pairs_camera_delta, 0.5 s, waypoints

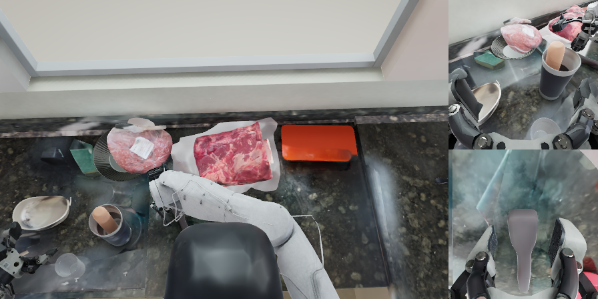R -163 189 1279, -6 32 95, 91 -37 18, 67. L -502 231 1024, 50 -71 50, 86 45 -22, 120. Camera 1262, 0 -44 -90

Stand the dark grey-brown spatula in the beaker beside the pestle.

R: position x=+0 y=+5 z=+7 rotation rx=-0.1 ry=+0.0 rz=+0.0 grip=-56 | L: position x=+0 y=+0 z=+0 rotation rx=+0.0 ry=-0.1 rz=-0.8 grip=+1
